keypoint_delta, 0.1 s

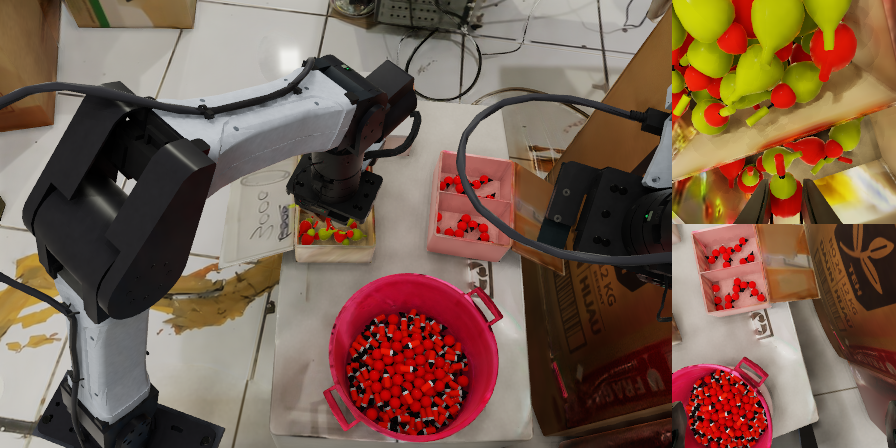R 251 415 198, 13 91 40, 94 1 -33, 98. L 19 656 336, -1 100 1, 92 2 -40, 16. Camera 713, 3 90 44, 100 -4 0

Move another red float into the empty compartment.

R500500500 L501515497497499500505500495
